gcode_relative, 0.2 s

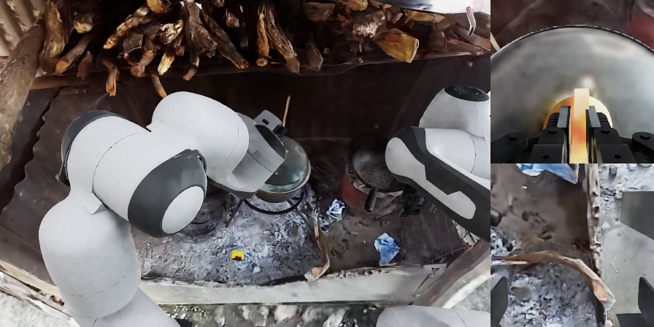R 328 -306 452, -3 -1 -100, -100 -1 3, 85. L 560 2 363, 49 -41 -77, -68 -73 -5, 10. Camera -123 55 1099, 64 5 -76, 8 -100 0

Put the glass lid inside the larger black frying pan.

T2 G91 G1 X-0.4 Y6.5 Z0.4 A0.0 B-0.2 C0.6 S0.0
